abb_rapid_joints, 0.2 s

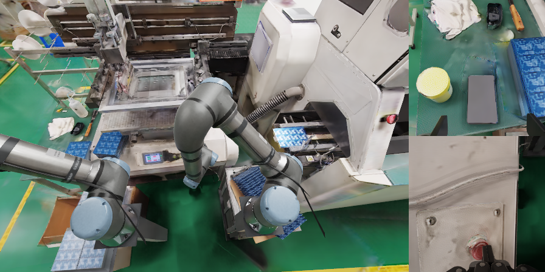R joints -33 -147 -125 11 77 142, 425 -2 -19, 27 2 -96, -96 -7 -27, 1. L joints -4 -130 -101 -39 55 90, 324 904 178, 57 -4 -82, -7 -100 0, 87. Camera -92 -32 998, 55 -6 -83, -7 -100 2
T_ROB_R: MoveAbsJ [-32.9,-146.5,-125.3,11.5,77.3,141.7], vmax, fine, tool0;
T_ROB_R: g_MoveTo 0.6;
T_ROB_L: MoveAbsJ [-3.6,-129.9,-101.2,-39.1,54.8,90.2], vmax, fine, tool0;
T_ROB_L: g_MoveTo 86.8;

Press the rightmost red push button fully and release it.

T_ROB_R: MoveAbsJ [-33.2,-147.1,-124.7,11.5,77.4,141.4], vmax, fine, tool0;
T_ROB_R: g_MoveTo 0.0;
T_ROB_L: g_MoveTo 87.2;
